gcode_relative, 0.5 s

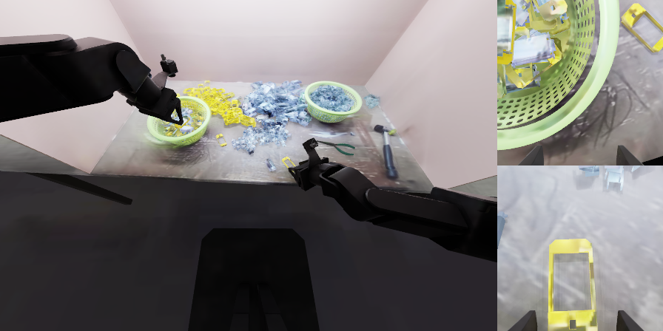R 450 -138 20, 63 33 -70, 47 -88 0, 44. L 535 245 155, 23 -10 -97, -38 -93 0, 41. Base. Camera 219 24 441, 49 0 -87, 1 -100 0

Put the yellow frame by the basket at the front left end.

T1 G91 G1 X22.5 Y72.5 Z43.0 A2.3 B-1.7 C1.4 S44.2
T2 G91 G1 X-0.1 Y0.4 Z0.1 A0.0 B0.0 C0.0 S42.3
M100 (base) 0.0 0.0 -0.1
